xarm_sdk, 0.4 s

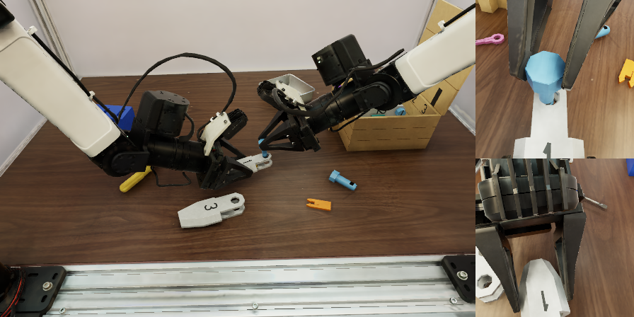R 236 -37 97, -1 86 -51, 100 3 3, 17. L 222 11 51, 23 -86 -45, -97 -26 1, 43. Camera -215 10 454, 75 1 -66, -1 -100 -3
right.set_servo_cartesian([236.2, -36.9, 97.2, 176.4, -59.4, 95.0])
right.set_gripper_position(164)
left.set_servo_cartesian([222.3, 10.6, 50.7, 178.2, -63.2, -73.4])
left.set_gripper_position(416)

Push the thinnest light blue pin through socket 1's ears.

right.set_servo_cartesian([236.8, -36.2, 104.2, 177.1, -58.4, 93.4])
right.set_gripper_position(0)
left.set_servo_cartesian([225.7, 9.7, 55.3, 179.8, -64.2, -74.0])
left.set_gripper_position(0)
